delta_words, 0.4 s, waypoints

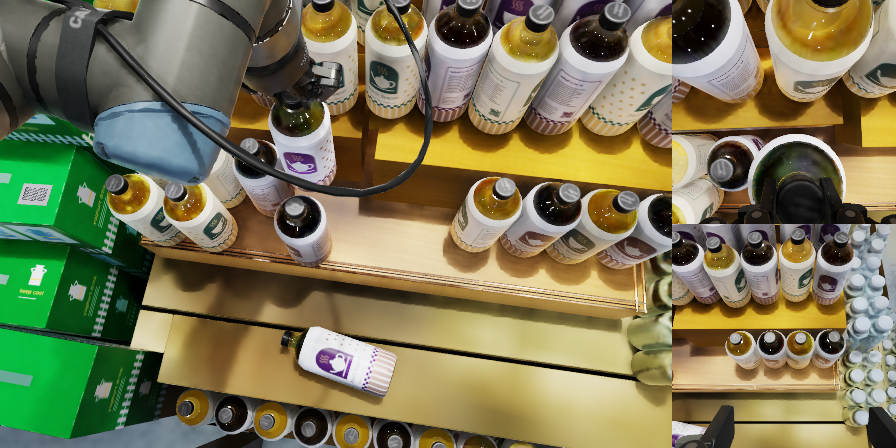R 331 249 60, 6 88 48, 99 2 -15, 88. L -84 488 334, 4 97 25, 99 0 -15, 31. Camera 953, -6 95 32, 100 6 0

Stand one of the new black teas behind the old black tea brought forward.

R open 1 L down 95 near 1 tipaway 0 close 31
